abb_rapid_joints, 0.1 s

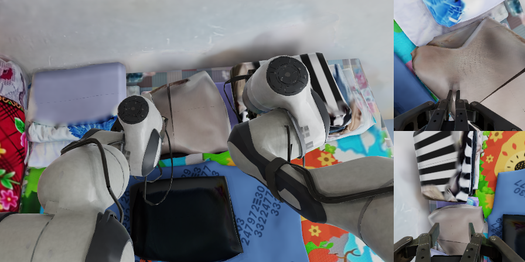R joints 54 13 -35 -113 -1 149 110, 664 -78 301, 44 1 -90, -90 -4 -44, 55. L joints -7 33 -4 -111 1 162 -71, 688 175 83, 31 -8 -95, 82 -49 30, 9. Camera 120 83 1106, 51 -2 -86, -5 -100 0
T_ROB_R: MoveAbsJ [54.4,12.6,-35.2,-113.3,-1.0,148.5,109.9], vmax, fine, tool0;
T_ROB_R: g_MoveTo 54.7;
T_ROB_L: MoveAbsJ [-6.7,33.0,-4.4,-111.3,1.3,162.2,-70.8], vmax, fine, tool0;
T_ROB_L: g_MoveTo 9.3;

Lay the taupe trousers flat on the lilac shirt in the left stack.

T_ROB_R: g_MoveTo 54.4;
T_ROB_L: MoveAbsJ [-6.8,32.8,-4.3,-111.2,1.4,161.9,-71.0], vmax, fine, tool0;
T_ROB_L: g_MoveTo 0.3;
